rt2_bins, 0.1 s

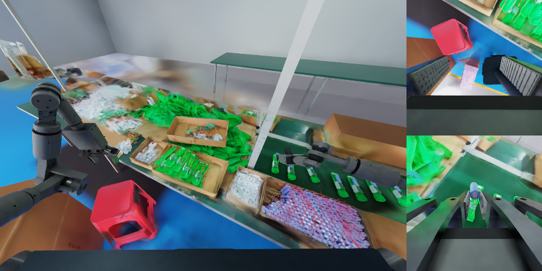R 591 -468 130, 69 -19 -70, -9 -98 17, 17. L 431 417 295, 2 -2 -100, -3 -100 2, 81. Base. Camera 56 0 774, 75 0 -66, -1 -100 -1

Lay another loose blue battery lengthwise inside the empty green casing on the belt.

0 138 122 122 134 114 111 248 128 128 128 128 128 128 0 128 128 128
